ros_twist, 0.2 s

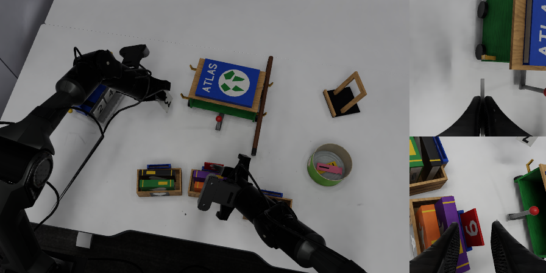R 273 -18 141, 52 56 -65, 84 -18 51, 25. L 450 155 133, 26 -44 -86, -1 -89 45, 2. Camera 30 -37 944, 38 7 -92, 19 -98 0

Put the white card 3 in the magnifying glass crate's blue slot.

right_twist: {linear: {x: -0.035, y: -0.028, z: 0.039}, angular: {x: 0.33, y: -0.30, z: -0.03}}
right_gripper: {position: 0.025}
left_twist: {linear: {x: -0.086, y: -0.099, z: 0.047}, angular: {x: -0.31, y: 0.26, z: 0.18}}
left_gripper: {position: 0.000}
